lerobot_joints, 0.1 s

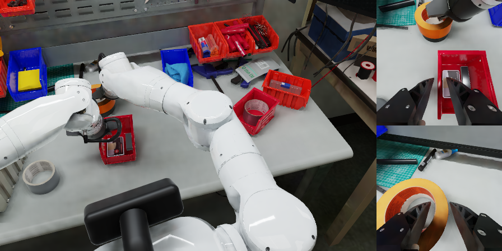R joints -2 -82 -7 -38 113 41 -29, 752 -56 44, 64 6 -77, 13 -99 2, 38. L joints -10 -62 8 -92 -151 32 62, 544 13 65, 45 -10 -89, -21 -98 1, 26. Camera -161 17 828, 62 -26 -74, -38 -93 0
{"right_j1.pos": -2.0, "right_j2.pos": -82.2, "right_j3.pos": -6.6, "right_j4.pos": -38.4, "right_j5.pos": 113.5, "right_j6.pos": 40.9, "right_j7.pos": -28.8, "right_grip.pos": 50, "left_j1.pos": -9.9, "left_j2.pos": -61.8, "left_j3.pos": 8.4, "left_j4.pos": -91.6, "left_j5.pos": -150.9, "left_j6.pos": 32.2, "left_j7.pos": 61.7, "left_grip.pos": 33}

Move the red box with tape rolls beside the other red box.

{"right_j1.pos": 0.4, "right_j2.pos": -75.7, "right_j3.pos": -4.0, "right_j4.pos": -51.0, "right_j5.pos": 118.5, "right_j6.pos": 41.5, "right_j7.pos": -38.0, "right_grip.pos": 53, "left_j1.pos": -9.9, "left_j2.pos": -61.8, "left_j3.pos": 8.4, "left_j4.pos": -91.6, "left_j5.pos": -150.9, "left_j6.pos": 32.2, "left_j7.pos": 61.7, "left_grip.pos": 36}
